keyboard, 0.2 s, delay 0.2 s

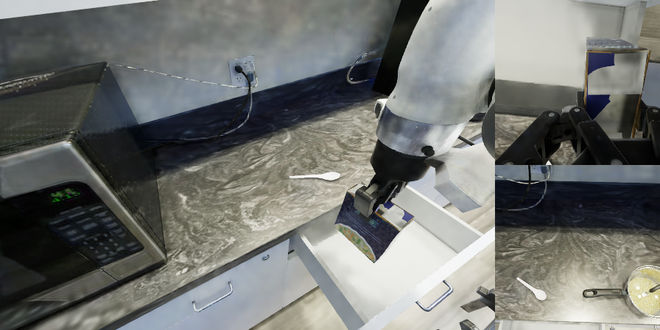R 221 350 237, 2 100 -1, -86 1 -51, 46. Camera 464, -6 66 75, 100 9 0

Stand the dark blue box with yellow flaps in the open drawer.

> a1 f27 s4 x40
